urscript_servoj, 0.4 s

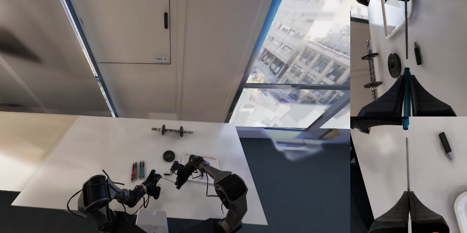R joints 32 102 -55 40 54 -62, 198 -45 72, -25 41 -88, 87 -29 -39, 1. L joints -60 94 -12 -27 -49 85, 228 75 73, 71 -46 -54, -52 18 -84, 9. Camera -100 -42 952, 71 4 -71, 6 -100 1
servoj([0.5566, 1.7767, -0.9653, 0.6992, 0.9476, -1.0848]) # right
rq_move(253) # right
servoj([-1.0500, 1.6487, -0.2084, -0.4688, -0.8518, 1.4796]) # left
rq_move(232) # left

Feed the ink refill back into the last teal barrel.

rq_move(255) # right
servoj([-1.0496, 1.6603, -0.2086, -0.4799, -0.8507, 1.4805]) # left
rq_move(255) # left
